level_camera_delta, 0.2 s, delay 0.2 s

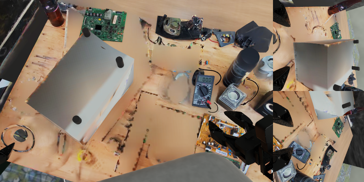R 243 772 209, -38 62 69, 87 -1 49, 51. L -397 811 177, 52 58 63, 76 1 -65, 92. Camera 975, 0 93 36, 100 0 0

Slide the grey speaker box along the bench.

R447499519500496500491 L513509516500510500500
